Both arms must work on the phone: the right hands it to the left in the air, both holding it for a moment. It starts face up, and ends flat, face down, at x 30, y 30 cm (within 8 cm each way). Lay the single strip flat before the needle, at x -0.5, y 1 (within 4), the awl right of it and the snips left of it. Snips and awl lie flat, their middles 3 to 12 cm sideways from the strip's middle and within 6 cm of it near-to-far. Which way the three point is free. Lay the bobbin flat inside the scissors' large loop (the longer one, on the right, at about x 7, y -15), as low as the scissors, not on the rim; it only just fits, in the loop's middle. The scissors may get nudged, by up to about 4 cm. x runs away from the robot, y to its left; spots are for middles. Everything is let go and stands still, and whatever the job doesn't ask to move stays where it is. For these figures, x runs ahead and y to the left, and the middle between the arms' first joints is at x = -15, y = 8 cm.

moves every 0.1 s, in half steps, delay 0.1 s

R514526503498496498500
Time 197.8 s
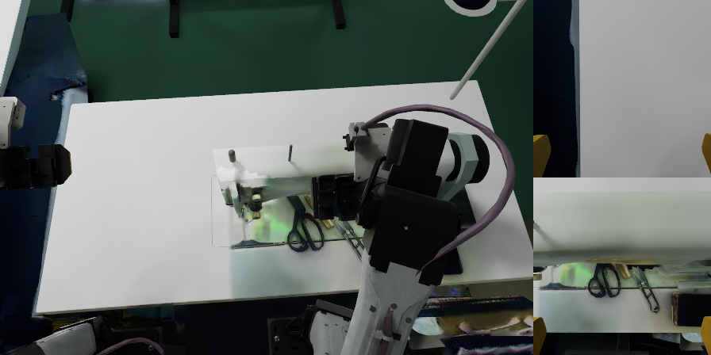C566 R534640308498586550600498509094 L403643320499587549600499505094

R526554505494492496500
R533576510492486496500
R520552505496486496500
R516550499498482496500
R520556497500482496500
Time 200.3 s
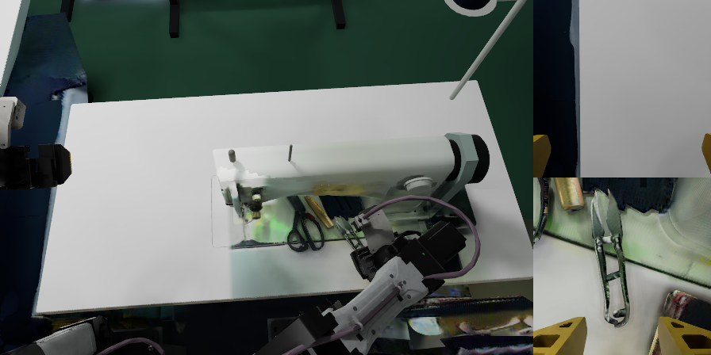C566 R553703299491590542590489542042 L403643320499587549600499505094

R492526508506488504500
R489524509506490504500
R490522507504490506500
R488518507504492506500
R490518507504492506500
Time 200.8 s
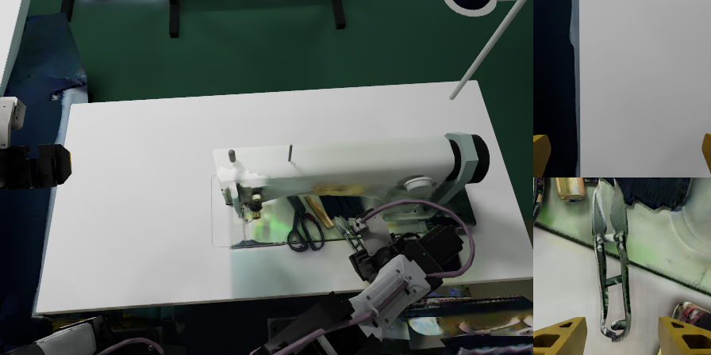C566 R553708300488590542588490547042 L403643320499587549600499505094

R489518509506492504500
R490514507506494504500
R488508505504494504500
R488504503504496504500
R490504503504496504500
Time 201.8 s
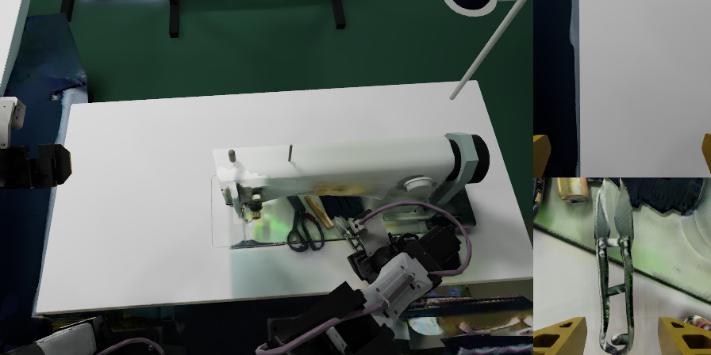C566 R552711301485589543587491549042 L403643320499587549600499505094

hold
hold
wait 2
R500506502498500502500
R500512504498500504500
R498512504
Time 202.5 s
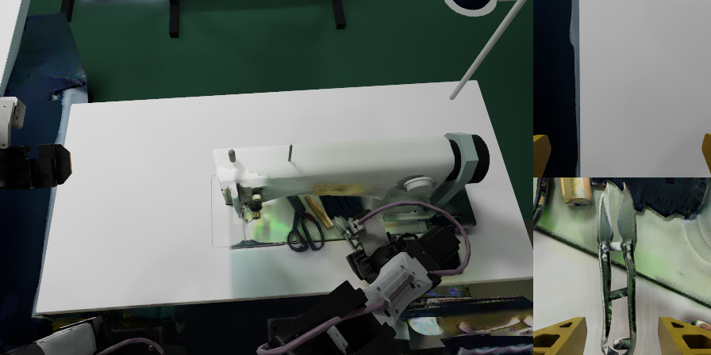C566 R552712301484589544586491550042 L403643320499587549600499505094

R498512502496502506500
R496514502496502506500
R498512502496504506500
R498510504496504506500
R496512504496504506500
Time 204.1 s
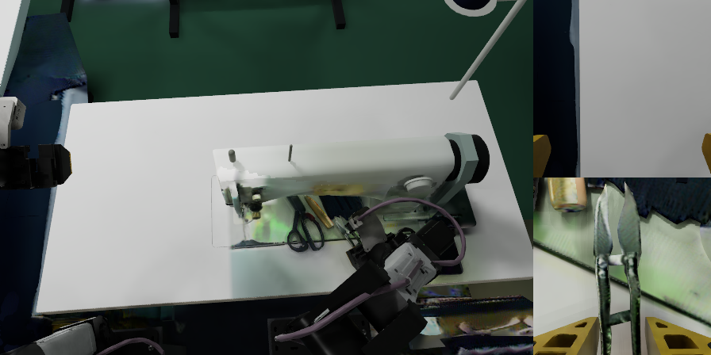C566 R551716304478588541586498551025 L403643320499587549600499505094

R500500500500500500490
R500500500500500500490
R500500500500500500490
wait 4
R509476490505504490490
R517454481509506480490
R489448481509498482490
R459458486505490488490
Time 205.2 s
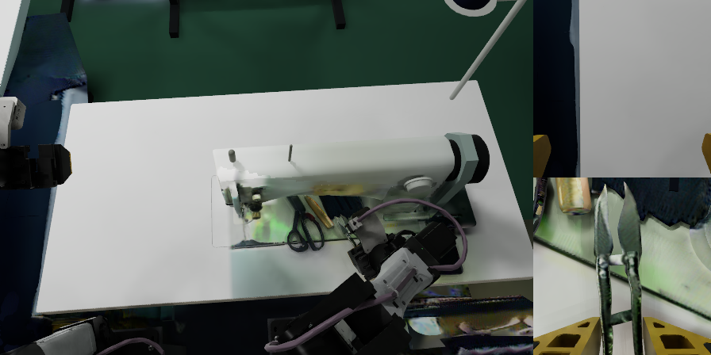C566 R551712303482588545586492550024 L403643320499587549600499505094

R439472488500486496490
R429482488498484498490
R427490488496486500490
R423494484494488502490
R453498485494498502490
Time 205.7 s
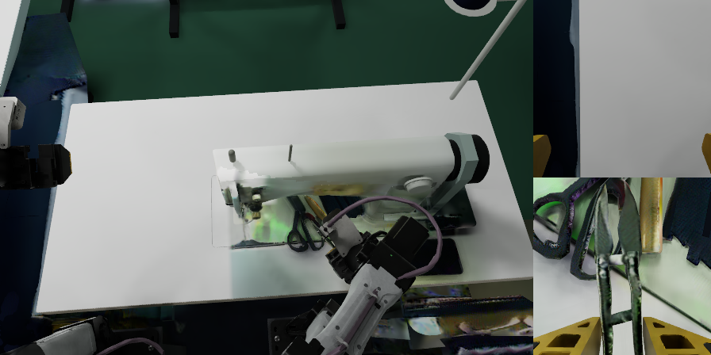C566 R535706301478587544576487563024 L403643320499587549600499505094

R453500487492498502490
R441502487492492502490
R425506482490486503490
R455504485490496501490
R457502480490498501490
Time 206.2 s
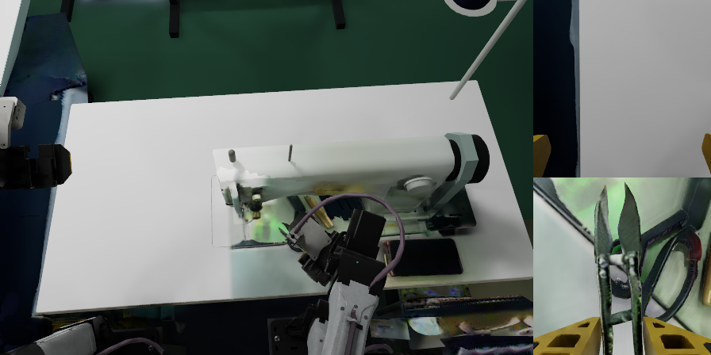C566 R521705299470587540565488575024 L403643320499587549600499505094

R447502473490492501490
R434502468492486502490
R434502466492484500490
R436506462490484499490
R448504469492490498490
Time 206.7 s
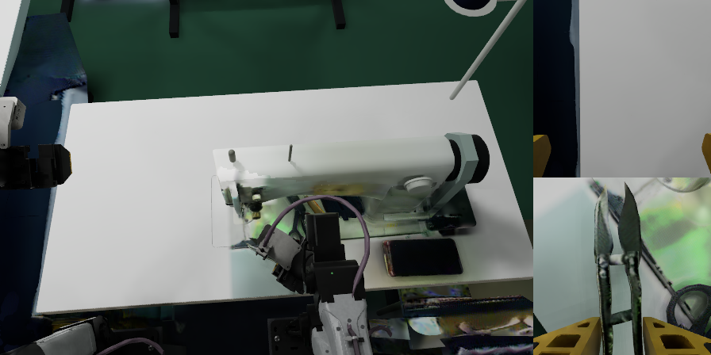C566 R505705293461587529548493587024 L403643320499587549600499505094

R445500487496494500490
R438494500500496500490
R432496504498496500490
R455496507
R453490513502506500490
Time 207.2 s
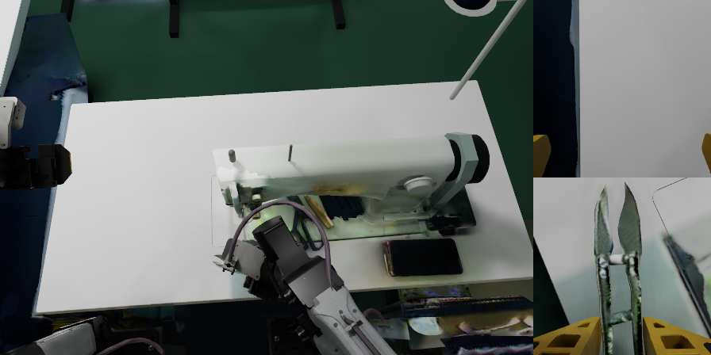C566 R490706288455587519531496595024 L403643319499587549600499505094

R437482520508504504490
R421480519510502507490
R445482519508506504490
R453492521506508502490
R450500525506508504490
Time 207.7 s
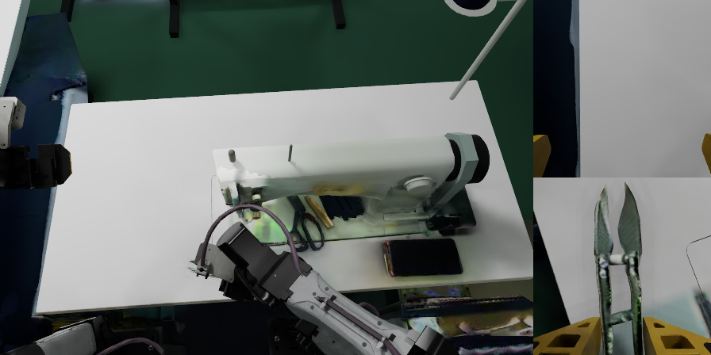C566 R477707287452587516525496597024 L403643319499587549600499505094

R446504525504504504490
R459504520
R475502519502506500490
R485502519502508498490
R493502518502508498490
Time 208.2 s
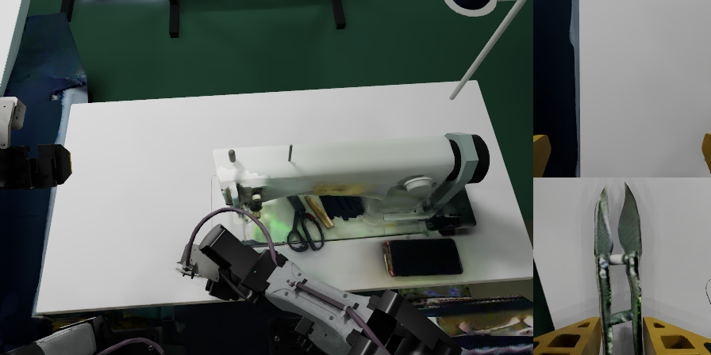C566 R470712288453587513524498597024 L403643319499587549600499505094

R493500518504506498490
R495500518504506498490
R497504516504506496490
R497506514504506496490
R497506514504506496490
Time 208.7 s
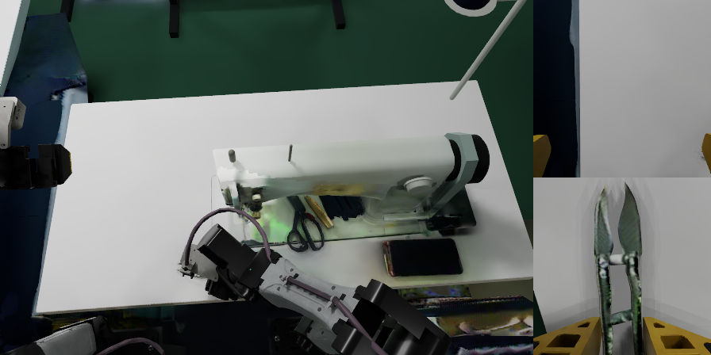C566 R470715288455588512524499597024 L403643319499587549600499505094

R499502514504506498490
R501498514504506498490
R499496514504506500490
R501496514504506500490
R501496514504506500490
R501496512504506498490
R499496510504506498490
R499496510502506500490
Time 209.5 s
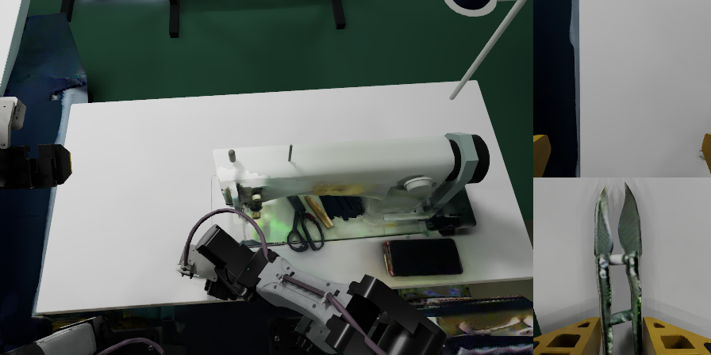C566 R470716288456589512524499597024 L403643319499587549600499505094

R499496510
R498496506
R496496504
R496496504
R496496504
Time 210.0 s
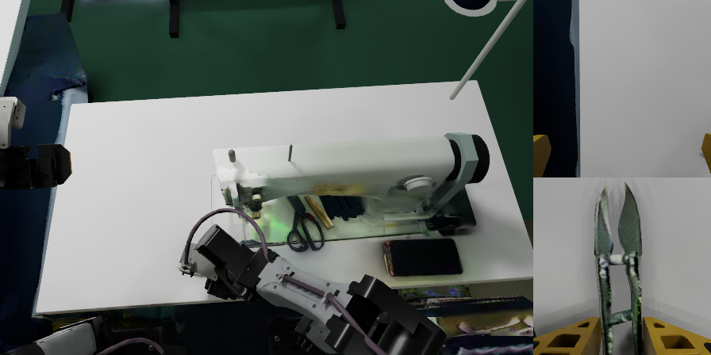C566 R470716288456589513526498597024 L403643319499587549600499505094

R496496502
R496496502
R498496502
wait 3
R500500502502500500515
R500500502502500500515
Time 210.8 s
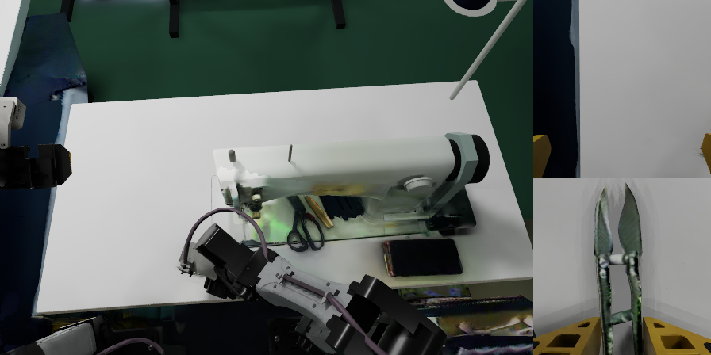C566 R470716289456589514526498597025 L403643319499587549600499505094

R500500500500500500511
hold
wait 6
R500472502508500508500
R498442504513500517500
R526442501513500519500
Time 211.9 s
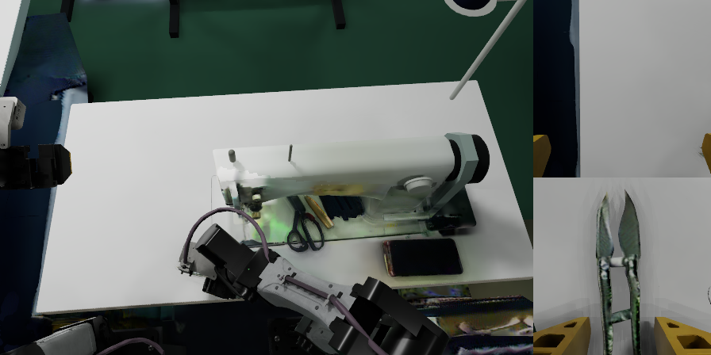C566 R470713289454587515526497596038 L403643319499587549600499505094

R556464499509500517500
R573490492503496510500
R579512485498490506500
R575518484496486506500
R573520486496482508500
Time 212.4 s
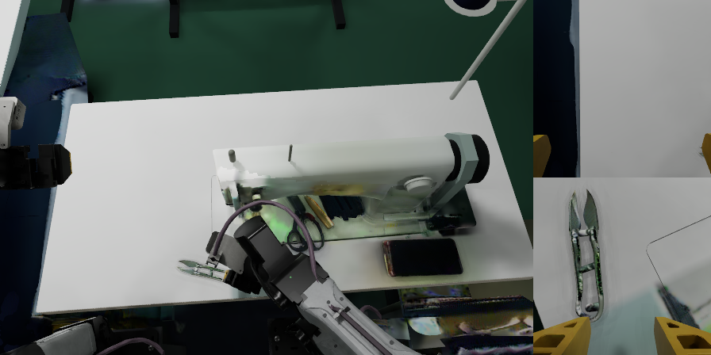C566 R483705293448582525535493593038 L403643319499587549600499505094

R567514492497484516500
R560504499501486522500
R550500501503486526500
R543496511510490529500
R540486528520498533500
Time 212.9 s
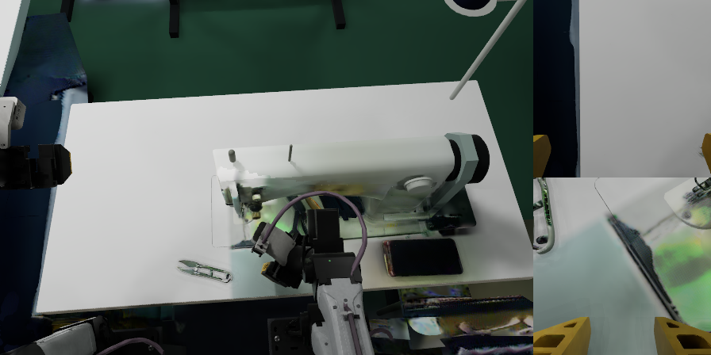C566 R502707296446580526545501589038 L403643319499587549600499505094

R524478527524496527500
R524480527526500528500
R528482528524508527500
R521484523523506523500
R519482519525508521500
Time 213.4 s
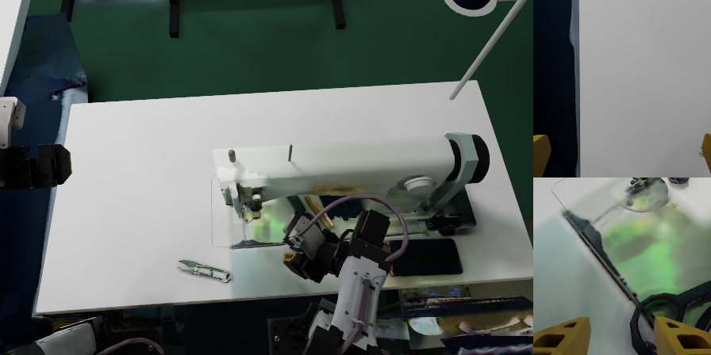C566 R513707302439569538555503584038 L403643319499587549600499505094

R521482517525510521500
R521484515523512521500
R509484513521506517500
R507482510521506513500
R508484508519506513500
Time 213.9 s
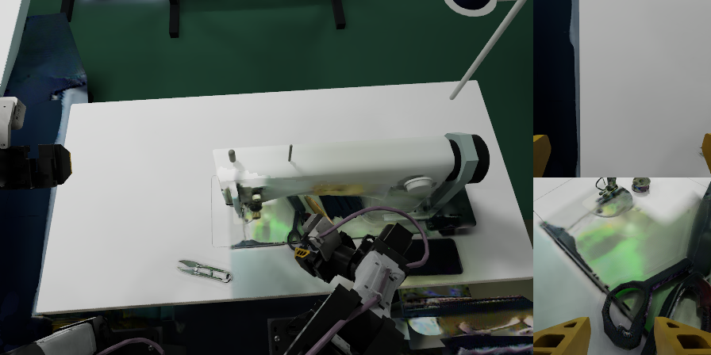C566 R519707304437559550563502577038 L403643319499587549600499505094

R508484506517508513500
R506486506515508513500
R508486504515508513500
R504486504513508513500
R496488504513502511500
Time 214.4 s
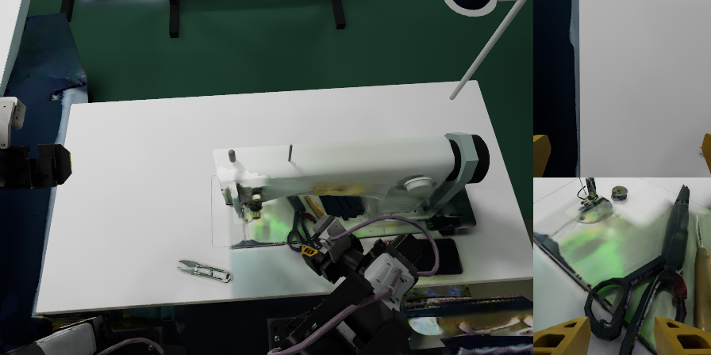C566 R523706305439554558569500572038 L403643319499587549600499505094

R488488501512498509500
R486490501508496508500
R488490501508498508500
R488490499506498508500
R488490499506498508500
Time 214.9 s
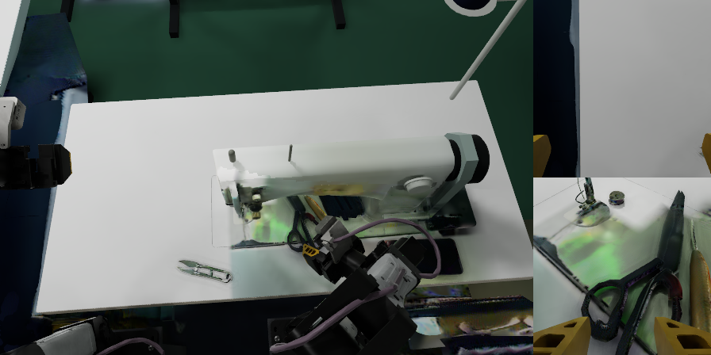C566 R523706305438551560569499572038 L403643319499587549600499505094

R490490501506498508500
R492492502506500506500
R494494500
R496498500
hold
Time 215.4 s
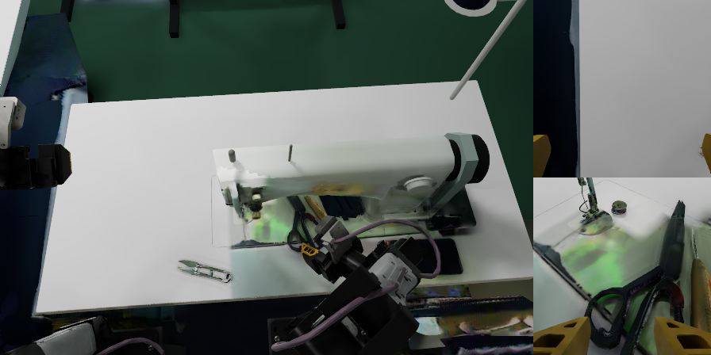C566 R522704306437548561569499573038 L403643319499587549600499505094

hold
R498502498
R498502496
R498502496
R498502498
R498502498
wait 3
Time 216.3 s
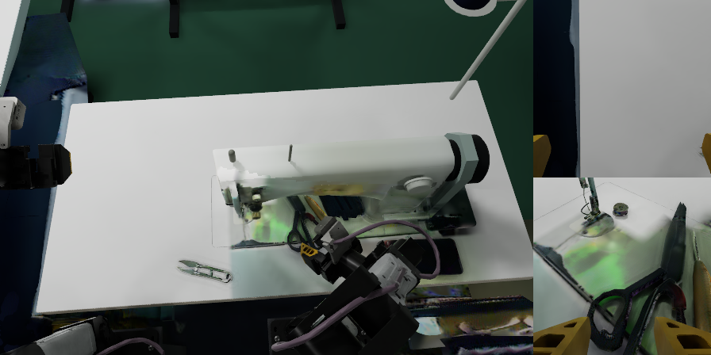C566 R522704306436547561569499573038 L403643319499587549600499505094

hold
R520504501503510486500
R542508502507520474500
R556512501508528468500
R558518497504530470500
R556524493500532472494
R555524491497530474494
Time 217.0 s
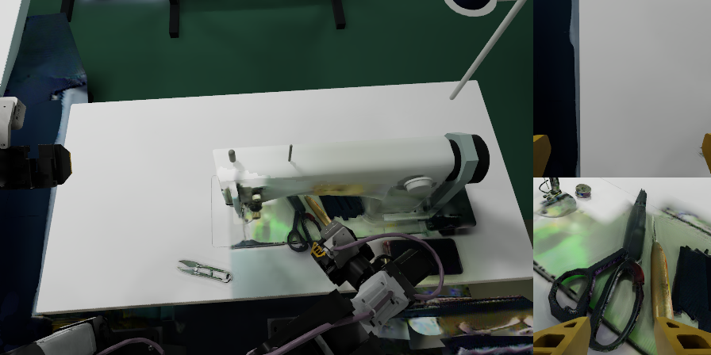C566 R530705306456551574577480561037 L403643319499587549600499505094

R537520490495522484500
R526526494492518496500
R520532497490516501500
R518532497488514503500
R510524495488512507500
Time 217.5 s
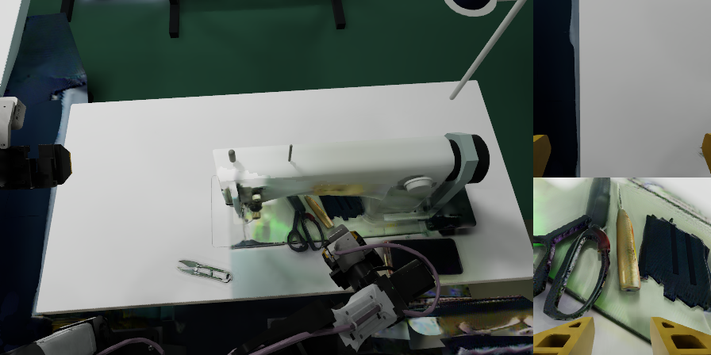C566 R537709306472555579581470550033 L403643319499587549600499505094

R504522498489508509500
R500520502489504509500
R496522504489502513500
R494522504489500513500
R494518504489500511500
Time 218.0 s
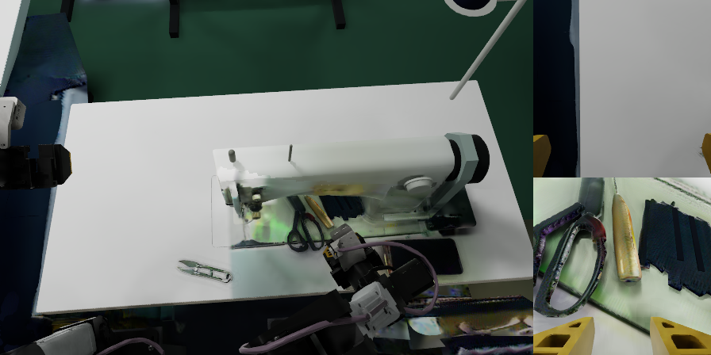C566 R538712306471557577584477548033 L403643319499587549600499505094

R498512500492502506500
R506506500494504502500
R506506500
R506504500
R506504500
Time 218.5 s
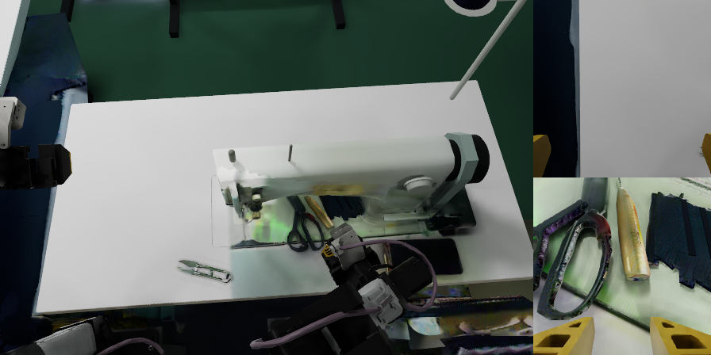C566 R537714306469558576586482548033 L403643319499587549600499505094

R504504500
R504504500
R504504500
hold
hold
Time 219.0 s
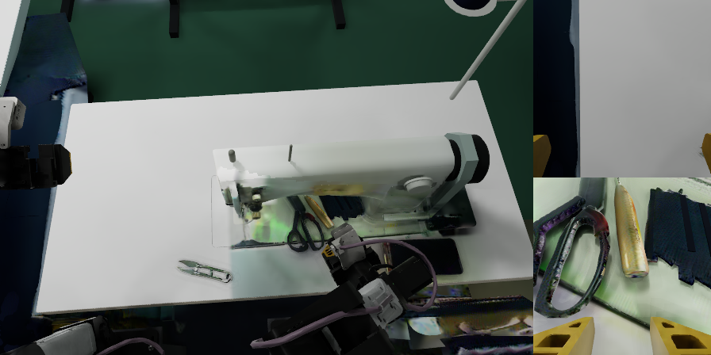C566 R537714306470559575586483548033 L403643319499587549600499505094

hold
hold
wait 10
R511474517511492489500
R518448531519486477500
R514460539517480483500
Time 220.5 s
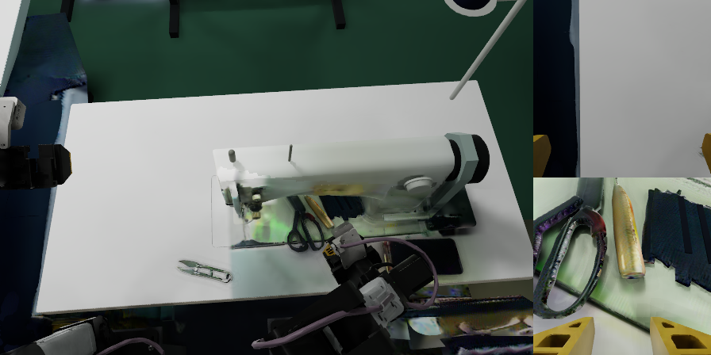C566 R539713307471559576585479549033 L403643319499587549600499505094

R502486536510478495500
R493504526504482504500
R487512515500488508500
R491508514500492506500
R491510510498496508500
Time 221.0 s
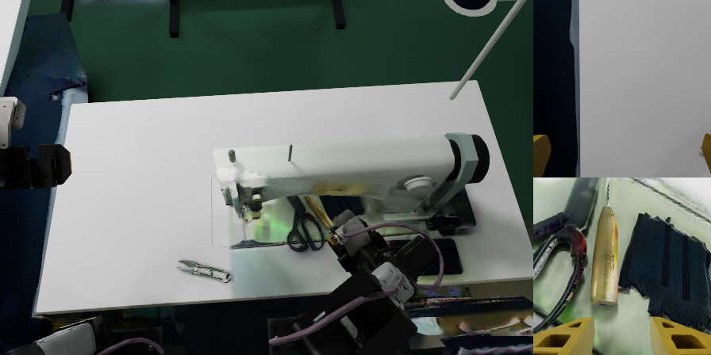C566 R540711313464557574578475557033 L403643319499587549600499505094

R492510508497498510500
R490508501497500510500
R488508495498502508500
R486506491498502508500
R485506489498500508500
